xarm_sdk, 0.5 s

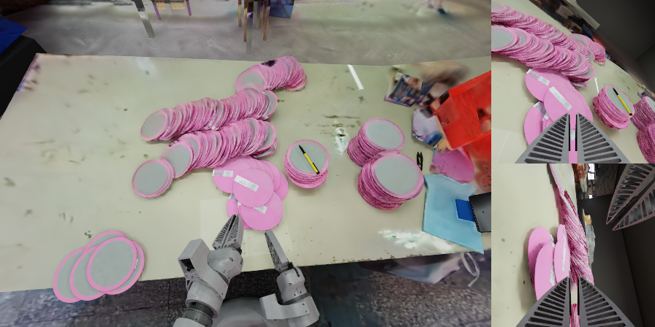R 582 -137 107, 97 19 -18, 20 -10 97, 11. L 632 -38 189, 77 -37 -51, -2 -83 56, 9. Base. Camera 521 -37 777, 44 -8 -89, -14 -99 2
right.set_servo_cartesian([581.5, -137.1, 107.3, 100.3, -7.8, 99.5])
right.set_gripper_position(76)
left.set_servo_cartesian([631.9, -37.5, 188.7, 132.4, -40.2, 33.6])
left.set_gripper_position(62)
base.move(0.0, 0.0, 0.0)

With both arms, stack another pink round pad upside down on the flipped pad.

right.set_servo_cartesian([560.9, -159.9, 74.3, 102.8, -0.6, 99.7])
right.set_gripper_position(85)
left.set_servo_cartesian([705.5, -100.0, 115.6, 159.4, -56.5, -6.9])
left.set_gripper_position(2)
base.move(-0.1, 0.0, 0.0)
